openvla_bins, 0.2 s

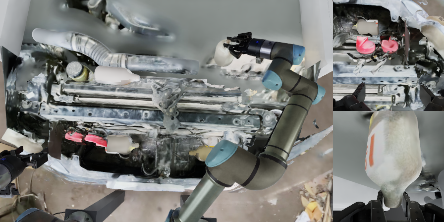R 289 -324 1060, -73 -34 59, -53 83 -18, 33. L -475 138 812, 4 -27 96, -100 -7 2, 88. Camera 1530, 0 -21 -98

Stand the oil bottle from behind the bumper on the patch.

182 117 145 138 119 146 0 128 128 128 128 128 128 255
